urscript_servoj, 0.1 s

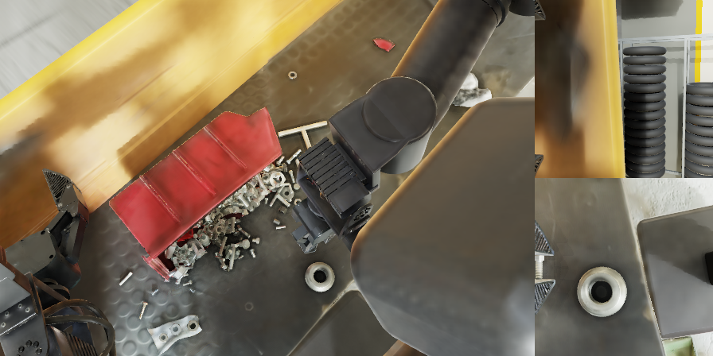R joints -84 -42 115 -141 25 23 77, 217 -74 43, 0 0 -100, 17 99 0, 21. L joints 2 9 13 -157 22 75 -1, 485 225 270, 95 -16 -28, -16 -99 2, 103. Camera 117 129 789, 29 -27 -92, -67 -74 0
servoj([-1.4677, -0.7379, 2.0073, -2.4674, 0.4439, 0.4007, 1.3357]) # right
rq_move(204) # right
servoj([0.0270, 0.1630, 0.2246, -2.7379, 0.3896, 1.3095, -0.0234]) # left
rq_move(0) # left

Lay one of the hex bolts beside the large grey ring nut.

servoj([-1.3972, -0.7002, 1.9938, -2.4676, 0.4761, 0.5165, 1.3538]) # right
rq_move(229) # right
